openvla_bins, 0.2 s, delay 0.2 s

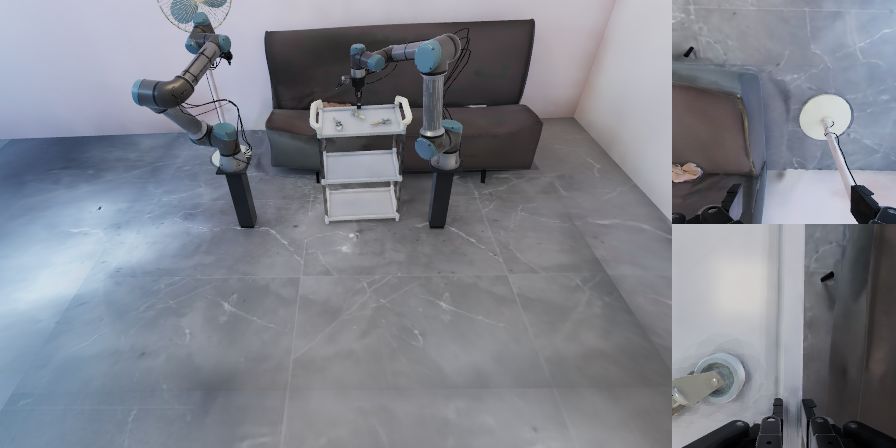R 128 -662 2239, 6 74 68, -1 -68 74, 18. L -633 -884 2223, 7 34 94, -100 3 6, 88. Camera 1306, -5 -75 -66

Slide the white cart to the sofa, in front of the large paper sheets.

131 115 142 128 128 128 0 128 128 128 128 128 128 255
